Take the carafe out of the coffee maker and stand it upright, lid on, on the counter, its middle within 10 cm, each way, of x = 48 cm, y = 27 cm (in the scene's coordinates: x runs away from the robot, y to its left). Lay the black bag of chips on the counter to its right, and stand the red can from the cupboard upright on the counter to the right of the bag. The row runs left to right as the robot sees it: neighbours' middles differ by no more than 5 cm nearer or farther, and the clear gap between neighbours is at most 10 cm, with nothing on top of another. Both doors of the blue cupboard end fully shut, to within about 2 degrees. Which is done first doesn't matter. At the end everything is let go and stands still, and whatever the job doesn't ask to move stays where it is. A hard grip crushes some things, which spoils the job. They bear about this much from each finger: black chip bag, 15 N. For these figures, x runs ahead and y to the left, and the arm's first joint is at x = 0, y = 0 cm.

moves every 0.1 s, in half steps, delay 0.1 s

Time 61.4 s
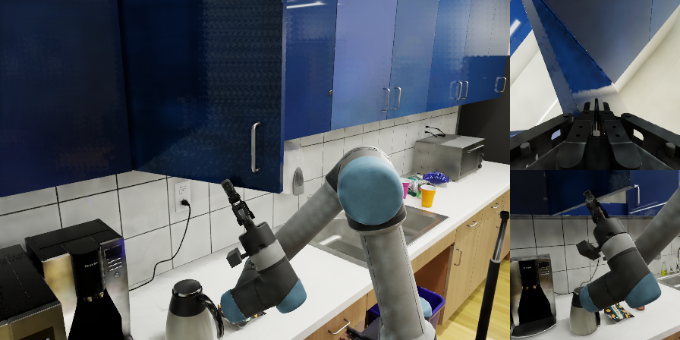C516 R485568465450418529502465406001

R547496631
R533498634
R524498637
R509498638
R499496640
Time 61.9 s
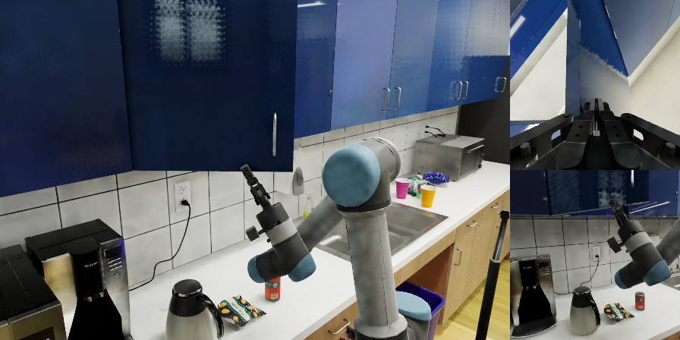C516 R494567496450418529502465406001

R485498631
R479500625
R471500607
R467500599
R465500583
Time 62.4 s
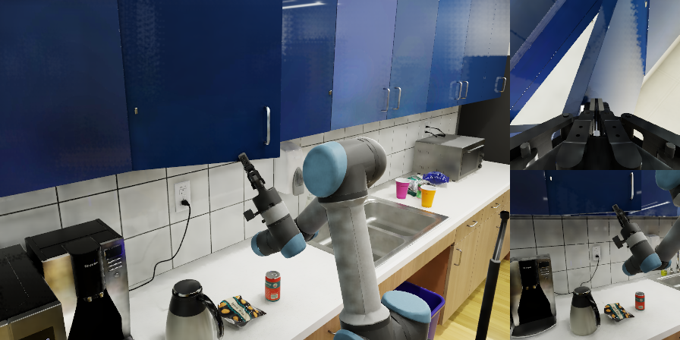C516 R490566524451418529502465406001

R466502575
R468502563
R469502555
R472502545
R475502540
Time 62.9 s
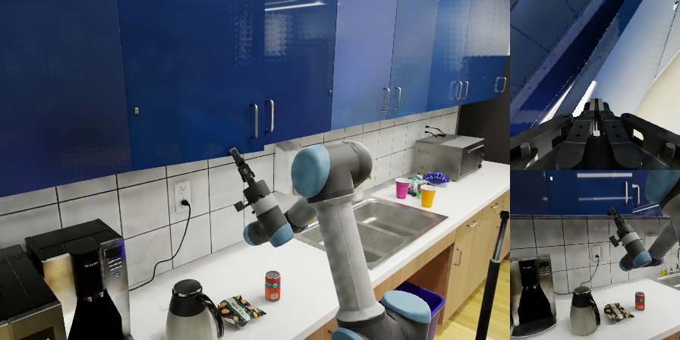C516 R483566538451418529502465406001

R477502532
R479502527
R487502517
R495502509
R499502504
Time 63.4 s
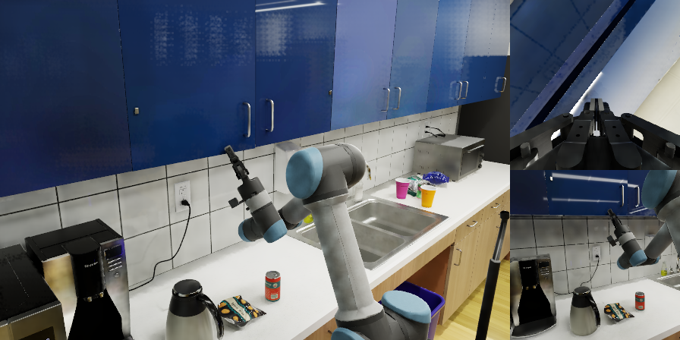C516 R479566544451418529502465406001

R499502504
R499502504
R499502502
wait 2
R514506486500500500540
R528512470500500500540
R556534440500500500540
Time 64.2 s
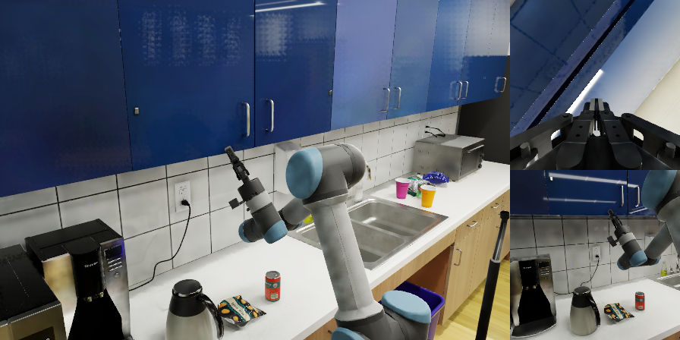C516 R480567543450418529502465406008

R574550421500500500540
R568548427500500500540
R549534448502500501540
R524514475502500501535
R511504487500500500524
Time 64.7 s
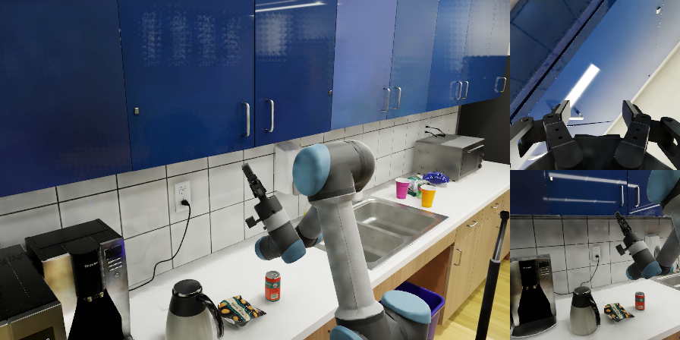C516 R492576530450418529502465406067

R501496496500500500512
R501498496
R501498496
R501498496
hold
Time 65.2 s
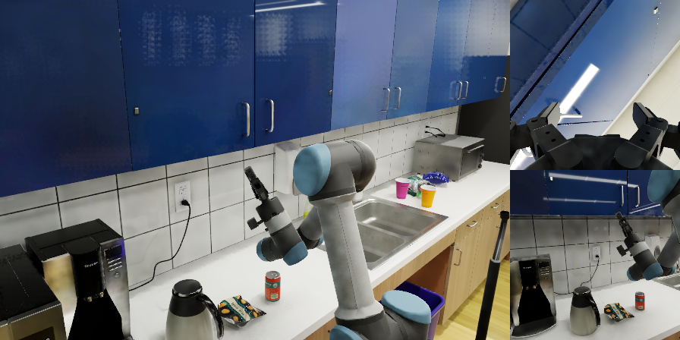C516 R493576529450418529502465406085

hold
hold
hold
hold
hold
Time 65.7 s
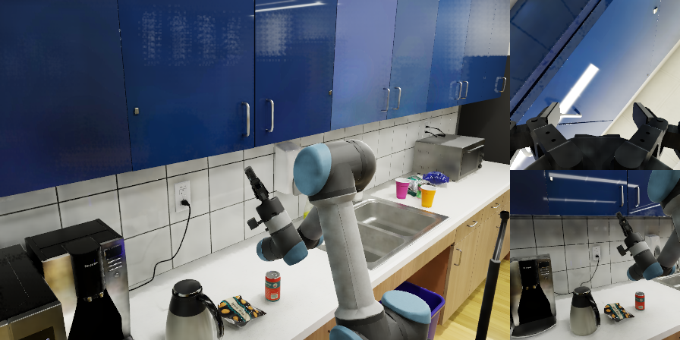C516 R493576529450418529502465406085

hold
hold
hold
hold
hold
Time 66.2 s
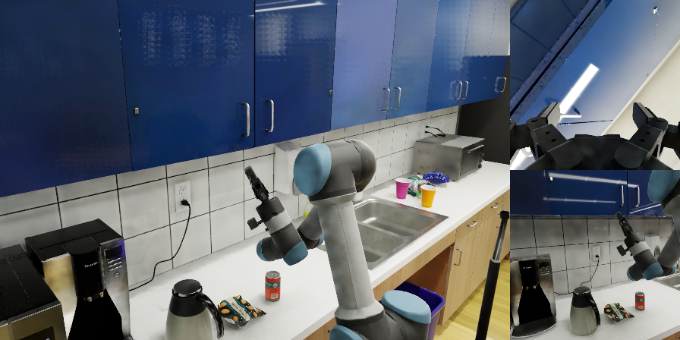C516 R493576529450418529502465406085

done
